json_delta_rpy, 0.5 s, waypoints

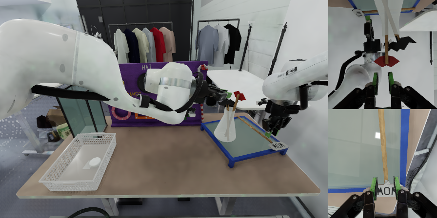R 489 -517 93, -1 0 -100, 24 -97 0, 32. L 491 -265 311, 23 -93 -29, 97 23 3, 19. Camera -74 -17 558, 88 2 -48, 1 -100 -4

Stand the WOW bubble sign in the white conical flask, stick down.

{"right": {"position": {"x": 0.6, "y": -0.2, "z": -27.8}, "rotation": {"roll": 0.1, "pitch": -0.1, "yaw": 0.1}, "grip": 0.40}, "left": {"position": {"x": -0.1, "y": 0.0, "z": -0.1}, "grip": 0.25}}
